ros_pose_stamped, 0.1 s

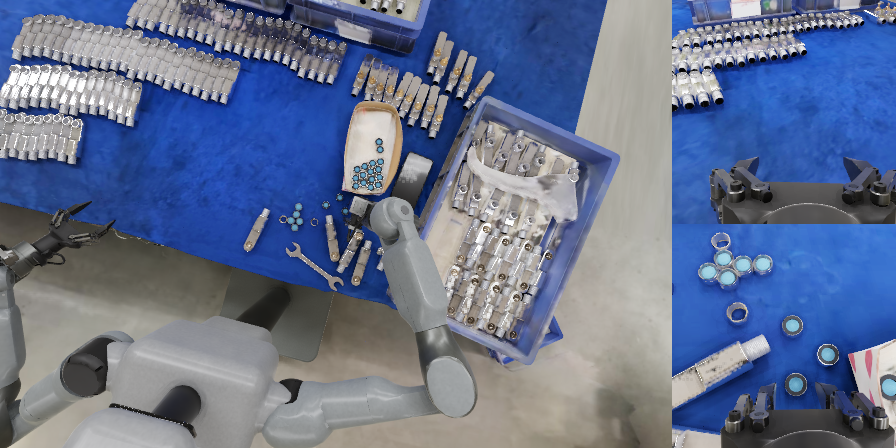R 483 -222 17, 2 33 -94, 100 -6 0, 44. L 292 450 120, 75 -32 -58, -37 -93 3, 89. Camera 398 -209 1053, 4 1 -100, 26 -97 0
right_pose: {position: {x: 0.4830, y: -0.2224, z: 0.0169}, orientation: {x: -0.719, y: -0.674, z: -0.124, w: 0.115}}
right_gripper: {position: 0.0436}
left_pose: {position: {x: 0.2919, y: 0.4500, z: 0.1203}, orientation: {x: 0.874, y: -0.162, z: 0.446, w: 0.102}}
left_gripper: {position: 0.0894}

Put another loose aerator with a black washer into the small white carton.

right_pose: {position: {x: 0.4823, y: -0.2201, z: 0.0135}, orientation: {x: -0.719, y: -0.674, z: -0.124, w: 0.116}}
right_gripper: {position: 0.0000}
